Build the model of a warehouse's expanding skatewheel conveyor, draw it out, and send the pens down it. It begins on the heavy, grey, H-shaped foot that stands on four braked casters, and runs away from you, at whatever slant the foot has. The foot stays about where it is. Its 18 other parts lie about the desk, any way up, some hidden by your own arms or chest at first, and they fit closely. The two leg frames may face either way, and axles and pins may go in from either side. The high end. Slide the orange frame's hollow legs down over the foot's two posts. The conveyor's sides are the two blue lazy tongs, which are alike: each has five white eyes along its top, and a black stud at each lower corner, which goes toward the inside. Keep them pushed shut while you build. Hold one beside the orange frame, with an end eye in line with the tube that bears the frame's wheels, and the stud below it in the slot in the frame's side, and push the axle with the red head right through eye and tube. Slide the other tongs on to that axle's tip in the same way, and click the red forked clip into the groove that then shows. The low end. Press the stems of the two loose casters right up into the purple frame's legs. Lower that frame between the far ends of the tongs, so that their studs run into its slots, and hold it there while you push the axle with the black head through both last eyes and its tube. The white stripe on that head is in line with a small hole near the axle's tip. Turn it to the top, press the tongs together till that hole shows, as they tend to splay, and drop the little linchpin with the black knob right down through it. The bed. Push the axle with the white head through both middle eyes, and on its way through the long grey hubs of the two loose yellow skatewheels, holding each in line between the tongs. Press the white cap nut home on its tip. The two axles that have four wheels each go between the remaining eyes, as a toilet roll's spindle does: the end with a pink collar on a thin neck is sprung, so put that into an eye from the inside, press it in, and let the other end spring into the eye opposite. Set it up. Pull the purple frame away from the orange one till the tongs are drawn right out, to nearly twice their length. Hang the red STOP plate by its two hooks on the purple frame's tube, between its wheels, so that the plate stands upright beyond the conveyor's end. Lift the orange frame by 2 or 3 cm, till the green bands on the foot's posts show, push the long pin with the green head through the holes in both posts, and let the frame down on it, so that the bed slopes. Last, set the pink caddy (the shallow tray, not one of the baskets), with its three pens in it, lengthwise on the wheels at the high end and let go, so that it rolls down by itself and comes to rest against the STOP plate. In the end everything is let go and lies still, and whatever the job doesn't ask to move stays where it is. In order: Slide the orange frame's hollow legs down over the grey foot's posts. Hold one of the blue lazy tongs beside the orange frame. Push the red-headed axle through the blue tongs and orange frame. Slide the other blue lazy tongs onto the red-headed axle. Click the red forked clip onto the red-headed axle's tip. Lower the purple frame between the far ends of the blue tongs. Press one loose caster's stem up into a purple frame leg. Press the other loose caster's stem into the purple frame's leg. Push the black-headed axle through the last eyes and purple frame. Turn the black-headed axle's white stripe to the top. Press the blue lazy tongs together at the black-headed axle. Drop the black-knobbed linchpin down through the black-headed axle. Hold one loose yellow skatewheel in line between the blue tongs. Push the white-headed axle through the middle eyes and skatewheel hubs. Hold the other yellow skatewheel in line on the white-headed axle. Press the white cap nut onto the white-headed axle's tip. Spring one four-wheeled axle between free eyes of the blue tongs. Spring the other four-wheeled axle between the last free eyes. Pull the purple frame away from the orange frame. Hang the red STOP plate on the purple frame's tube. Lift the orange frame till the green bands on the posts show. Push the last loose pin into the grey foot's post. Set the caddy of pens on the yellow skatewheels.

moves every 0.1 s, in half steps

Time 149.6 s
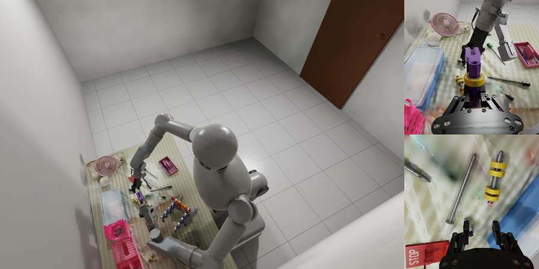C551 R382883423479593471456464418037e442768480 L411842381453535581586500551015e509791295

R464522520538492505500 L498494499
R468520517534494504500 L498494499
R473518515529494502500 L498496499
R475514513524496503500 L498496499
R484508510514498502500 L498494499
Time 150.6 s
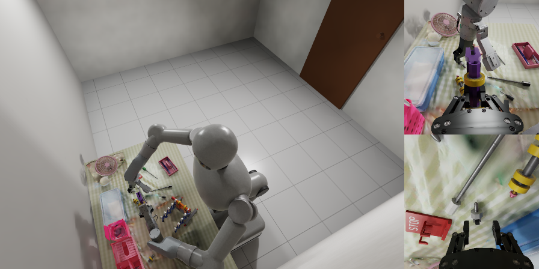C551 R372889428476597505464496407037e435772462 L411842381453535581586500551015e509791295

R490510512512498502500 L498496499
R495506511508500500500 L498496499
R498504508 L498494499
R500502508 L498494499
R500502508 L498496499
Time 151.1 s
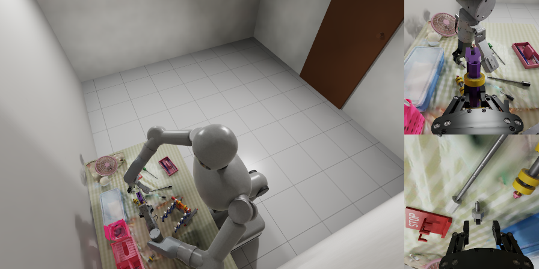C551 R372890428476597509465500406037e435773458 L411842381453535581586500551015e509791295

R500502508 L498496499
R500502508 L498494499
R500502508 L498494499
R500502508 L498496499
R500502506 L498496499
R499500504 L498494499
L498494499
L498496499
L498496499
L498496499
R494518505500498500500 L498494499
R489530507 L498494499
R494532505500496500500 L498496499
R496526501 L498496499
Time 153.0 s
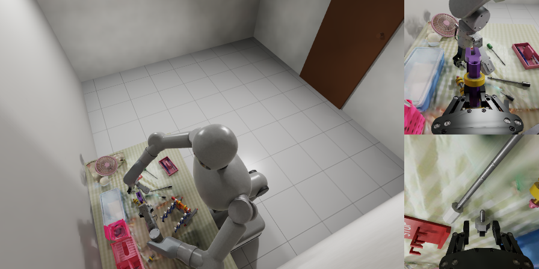C551 R368899431476597508467500406037e436781452 L410842381452535581586500551015e509791295

R498514499
R498516499
R501510498500498500463
R503504497500498500463
R501502496500498500476
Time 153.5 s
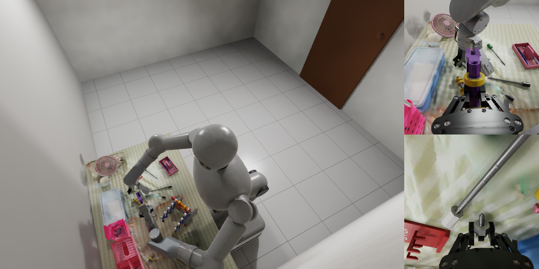C551 R368901431476597508468500405021e437783450 L410842381452535581586500551015e509791295

R501500496498500499479
R501500496498500499479
R503502497500500500479
R502502499
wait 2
R503500497
R503500497
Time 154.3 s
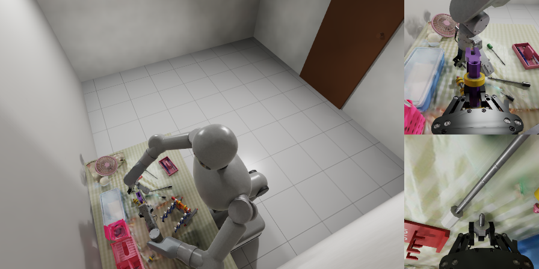C551 R368901431476597508468500405021e437782451 L410842381452535581586500551015e509791295

hold
hold
R503476497
R503450497496500499490
R502442494487508502490
R507446492477514506490
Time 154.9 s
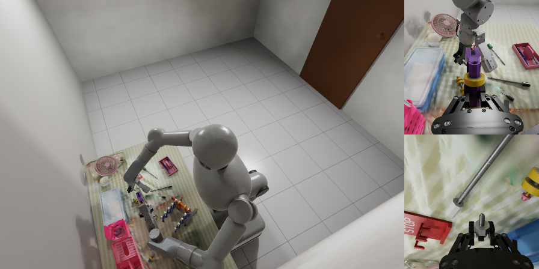C551 R370893430476597504465495407021e436775459 L410842381452535581586500551015e509791295

R519454485471516506490
R521458486467518505490
R524460484467518505490
R523458486469518505490
R526458485467518505490
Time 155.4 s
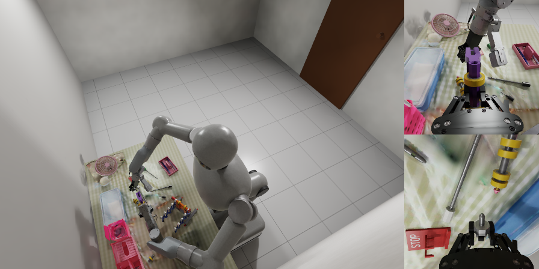C551 R377883425471594480452468418021e440768478 L410842381452535581586500551015e509791295

R523460486467520505490
R524462489468520503490
R527464487468518503490
R526462489469518505490
R529464488469520505490
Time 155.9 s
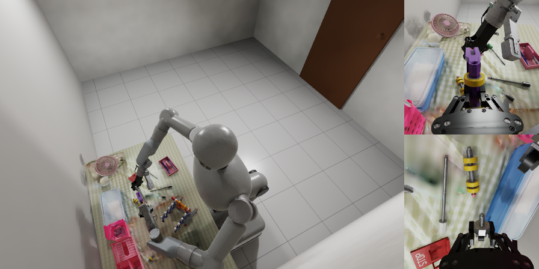C551 R383873421462583460442444441021e449765491 L410842381452535581586500551015e509791295

R529464488468520503490
R528466490470518503490
R526464491470518503490
R529466488470518503490
R528466490470518503490
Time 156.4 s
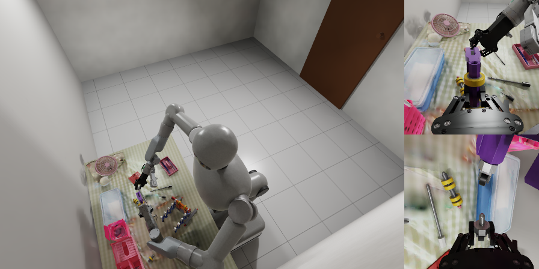C551 R390863417451567445436429470021e457764500 L410842381452535581586500551015e509791295

R531466488470518503490
R528466490470518503490
R531466488468518503490
R531466488468518503490
R531470488470518503490
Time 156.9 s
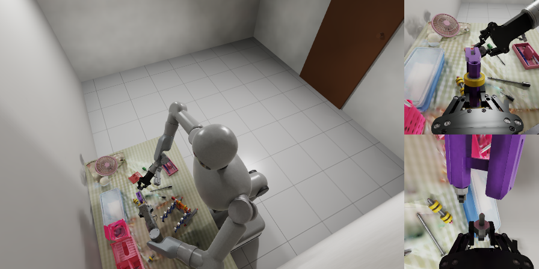C551 R397853413438547437437422503021e461763503 L410842381452535581586500551015e509791295

R520486496483510501490
R510502501
hold
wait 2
R483500493498498499506
R469500484496496501500
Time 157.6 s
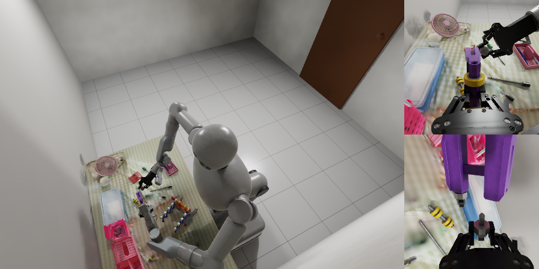C551 R397853412438544435437423509022e461764503 L410842381452535581586500551015e509791295

R459496477494494505500
R458496474494494505500
R475492478497496503500
R493490481
R503490484
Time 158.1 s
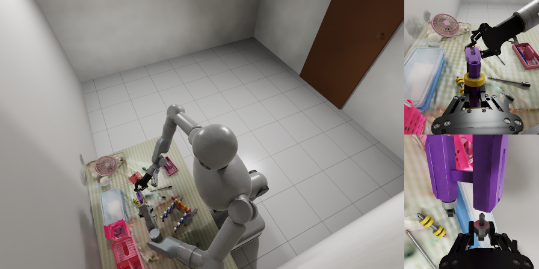C551 R392852408439541432438422508022e458766500 L410842381452535581586500551015e509791295

R505488483
R505486483
R506486481
R509484478
R511482472
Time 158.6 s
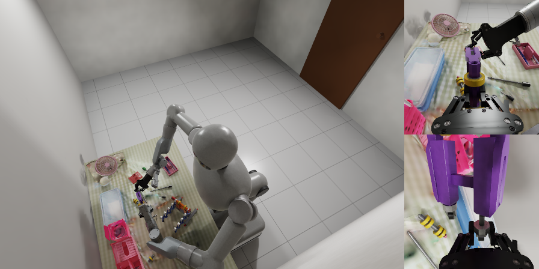C551 R393852407438542434438422508022e458766500 L410841381452535581586500551015e509791295

R511480470496496501500
R514480467494496500500
R517478464494494500500
R519478460494494500500 L503502503
R519478460494492500500 L503502503
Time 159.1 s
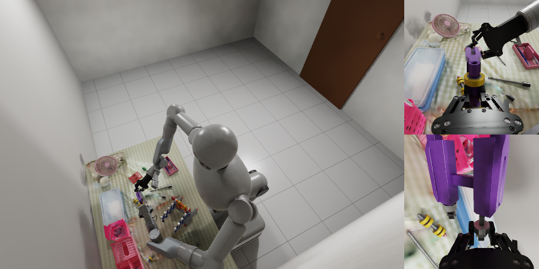C551 R393851406436543436438422508022e458766500 L410841380452535581586500551015e509790295

R518478462492492500500 L503502505
R517480464492492500500 L502502507
R517480464492492500500 L502502507
R517480464492492500500 L502502507
R517480464492492500500 L502502507
R517480464492492500500 L502502507
R517480464492492500500 L502502507
R517480464492492500500 L502502507
R517480464491492501500 L502504507
R517480464493492502500 L502504507
R517482464494492500500 L502504507
